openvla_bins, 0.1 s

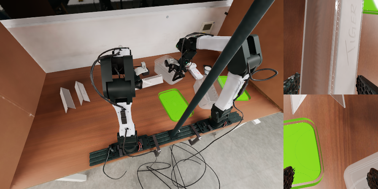R 202 -130 777, -44 62 64, -16 -76 63, 82. L -20 -66 736, 40 48 78, 37 69 -62, 61. Camera 667, 0 -61 -79

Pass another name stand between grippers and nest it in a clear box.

127 129 127 128 127 126 234 130 128 128 128 130 130 164
